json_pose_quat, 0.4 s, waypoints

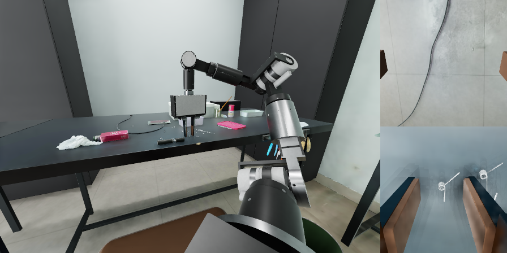R 398 -475 17, 0 0 -100, -48 -88 0, 27. L 492 471 -85, 28 4 -96, -64 -74 -21, 74. Base. Head -56 17. Camera 96 -35 208, 54 -79 -29, -83 -56 0
{"right": {"position": [0.398, -0.475, 0.017], "rotation": [0.000, -0.968, 0.249, 0.001], "gripper": 0.027}, "left": {"position": [0.492, 0.471, -0.085], "rotation": [0.068, -0.924, 0.355, -0.126], "gripper": 0.074}, "base": [0.000, 0.000, 0.000], "head": [-0.979, 0.300]}

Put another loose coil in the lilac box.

{"right": {"position": [0.397, -0.474, 0.013], "rotation": [0.000, -0.968, 0.250, 0.002], "gripper": 0.002}, "left": {"position": [0.492, 0.470, -0.086]}, "head": [-0.977, 0.300]}
